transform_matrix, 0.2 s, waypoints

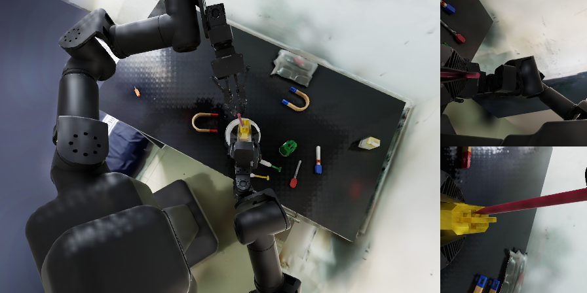R 407 170 81, 51 75 -43, 85 -53 8, 40. L 378 185 240, -24 -89 -38, -93 33 -18, 6. Camera 228 19 808, 11 19 -98, 87 -49 0
right matrix: 0.163 0.846 0.508 0.407 0.402 -0.527 0.749 0.170 0.901 0.083 -0.426 0.081; gripper: 0.040
left matrix: -0.286 -0.928 -0.240 0.378 -0.311 0.327 -0.892 0.185 0.906 -0.180 -0.382 0.240; gripper: 0.006

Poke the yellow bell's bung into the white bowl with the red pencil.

right matrix: 0.163 0.846 0.508 0.407 0.401 -0.527 0.749 0.170 0.901 0.082 -0.425 0.082; gripper: 0.000
left matrix: -0.302 -0.925 -0.230 0.373 -0.324 0.326 -0.888 0.188 0.897 -0.194 -0.398 0.274; gripper: 0.000
